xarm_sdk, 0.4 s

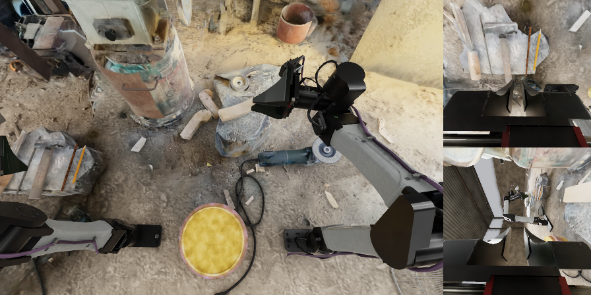R 340 -82 301, 15 99 0, -1 0 -100, 30. L 186 583 193, 38 2 -93, 2 -100 -1, 19. Camera 66 -3 704, 35 2 -94, 3 -100 -1
right.set_servo_cartesian([339.7, -82.0, 300.8, -90.0, 0.6, -8.8])
right.set_gripper_position(292)
left.set_servo_cartesian([185.7, 582.6, 193.1, -179.4, -22.2, 0.9])
left.set_gripper_position(190)

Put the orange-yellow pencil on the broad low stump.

right.set_servo_cartesian([339.7, -82.0, 300.6, -90.1, 0.6, -8.9])
right.set_gripper_position(296)
left.set_servo_cartesian([187.8, 575.3, 206.7, -179.5, -24.0, -0.6])
left.set_gripper_position(198)
